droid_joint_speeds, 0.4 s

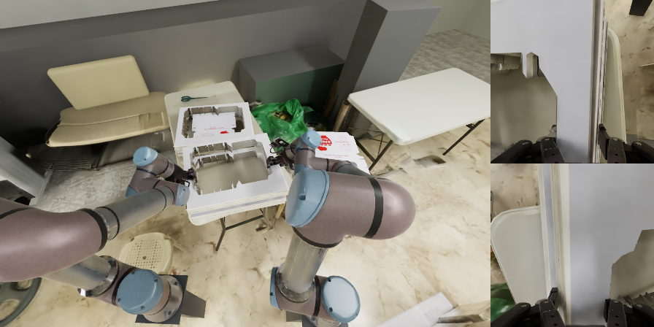R joints 81 -76 117 -142 -64 -16, 576 -142 111, 25 41 -88, -23 91 36, 53. L joints 77 -88 133 -152 -104 -30, 470 268 108, 24 -30 -92, -23 91 -35, 52. Camera -74 -39 958, 62 4 -79, 3 -100 -2

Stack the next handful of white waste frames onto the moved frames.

[0.00, 0.03, 0.02, -0.05, 0.00, 0.00, 0.85, 0.00, 0.04, 0.02, -0.07, 0.00, 0.00, 0.86]
